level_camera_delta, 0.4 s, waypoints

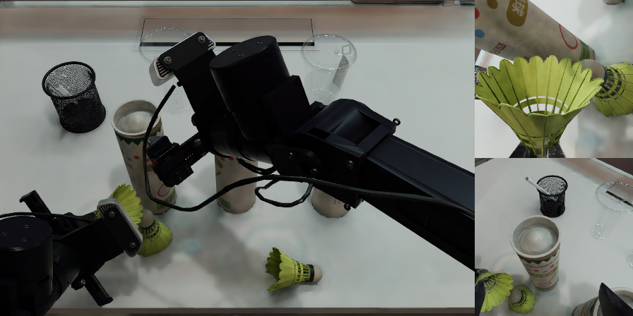R -70 457 390, -61 55 57, 70 4 71, 87. L -203 605 337, 18 51 84, 47 70 -53, 16. Camera 702, -1 81 59, 100 1 0

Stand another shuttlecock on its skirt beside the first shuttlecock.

R455495523506499502500 L529493481543540594484
